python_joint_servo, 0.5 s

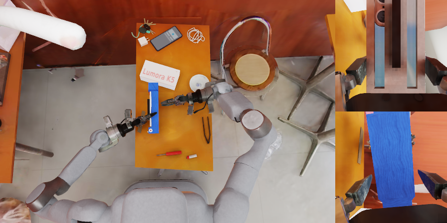R joints 19 60 -104 55 -56 35 81, 489 -6 115, -18 98 -4, -18 1 98, 88. L joints 47 -41 17 -94 -112 24 31, 444 23 106, 41 -91 6, -17 -1 98, 81. Camera 118 -30 1391, 25 0 -97, -1 -100 0
right.servo_j([0.337, 1.041, -1.812, 0.954, -0.969, 0.603, 1.421])
right.gripper.move(0.088)
left.servo_j([0.823, -0.723, 0.303, -1.634, -1.962, 0.415, 0.543])
left.gripper.move(0.081)

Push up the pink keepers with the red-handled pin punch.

right.servo_j([0.369, 0.977, -1.828, 1.050, -0.948, 0.608, 1.344])
left.servo_j([0.822, -0.723, 0.303, -1.634, -1.963, 0.415, 0.544])
left.gripper.move(0.041)
